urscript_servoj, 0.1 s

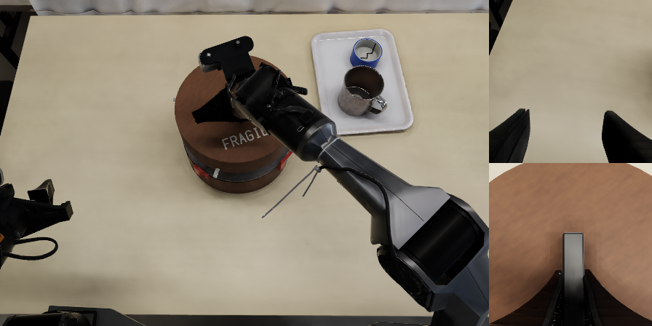R joints 43 112 -99 -13 53 26, 389 21 191, 46 20 -87, 40 -92 0, 14. L joints 4 35 -35 2 49 -2, 198 321 245, 73 11 -67, 14 -99 -1, 55. Camera 8 -16 849, 37 3 -93, 3 -100 -1
servoj([0.7489, 1.9562, -1.7268, -0.2273, 0.9182, 0.4581]) # right
rq_move(220) # right
servoj([0.0734, 0.6133, -0.6180, 0.0346, 0.8516, -0.0436]) # left
rq_move(114) # left

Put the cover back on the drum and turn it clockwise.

servoj([0.7558, 1.9638, -1.7109, -0.2497, 0.8970, 0.4759]) # right
rq_move(255) # right
rq_move(115) # left
